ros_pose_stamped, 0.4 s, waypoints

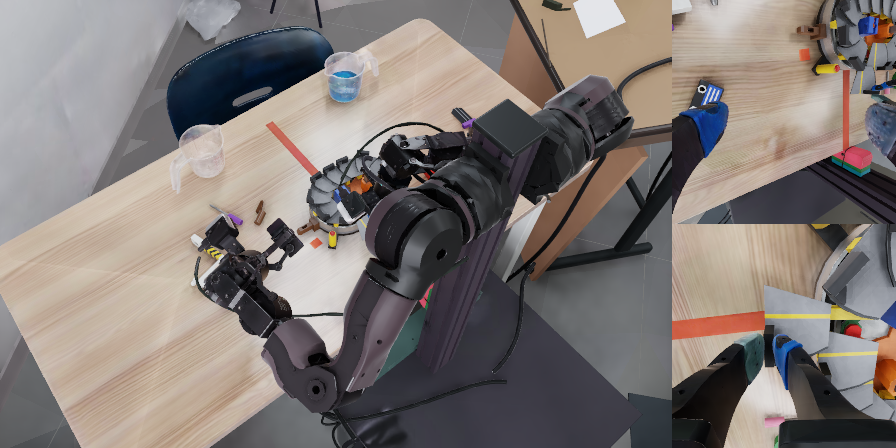R 217 13 68, 3 19 -98, 100 -10 1, 6. L 239 242 156, 41 -51 -75, -8 -84 53, 92. Camera -261 462 1105, 43 -31 -85, -59 -81 0
right_pose: {position: {x: 0.2166, y: 0.0134, z: 0.0676}, orientation: {x: -0.738, y: -0.669, z: -0.073, w: 0.059}}
right_gripper: {position: 0.0061}
left_pose: {position: {x: 0.2386, y: 0.2418, z: 0.1562}, orientation: {x: 0.936, y: 0.023, z: 0.212, w: 0.280}}
left_gripper: {position: 0.0924}

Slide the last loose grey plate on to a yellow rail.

right_pose: {position: {x: 0.2236, y: 0.0126, z: 0.0680}, orientation: {x: -0.737, y: -0.668, z: -0.079, w: 0.062}}
right_gripper: {position: 0.0000}
left_pose: {position: {x: 0.2391, y: 0.2419, z: 0.1563}, orientation: {x: 0.937, y: 0.021, z: 0.216, w: 0.273}}
left_gripper: {position: 0.0928}
